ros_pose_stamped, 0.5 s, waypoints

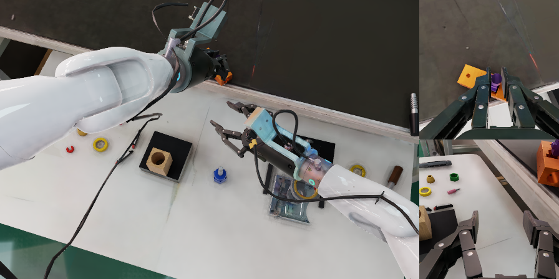R 567 42 204, 49 79 -37, 87 -48 13, 56. L 661 71 296, 66 -22 -72, -34 -94 -2, 14. Camera 232 5 931, 34 7 -94, 20 -98 0
right_pose: {position: {x: 0.5674, y: 0.0416, z: 0.2041}, orientation: {x: -0.693, y: -0.452, z: -0.509, w: 0.237}}
right_gripper: {position: 0.0557}
left_pose: {position: {x: 0.6608, y: 0.0707, z: 0.2957}, orientation: {x: 0.913, y: -0.161, z: 0.371, w: 0.055}}
left_gripper: {position: 0.0138}

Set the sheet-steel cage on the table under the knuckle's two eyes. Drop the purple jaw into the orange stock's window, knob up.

right_pose: {position: {x: 0.5674, y: 0.0416, z: 0.2042}, orientation: {x: -0.693, y: -0.452, z: -0.509, w: 0.237}}
right_gripper: {position: 0.0556}
left_pose: {position: {x: 0.6596, y: 0.0709, z: 0.2928}, orientation: {x: 0.916, y: -0.161, z: 0.363, w: 0.056}}
left_gripper: {position: 0.0000}
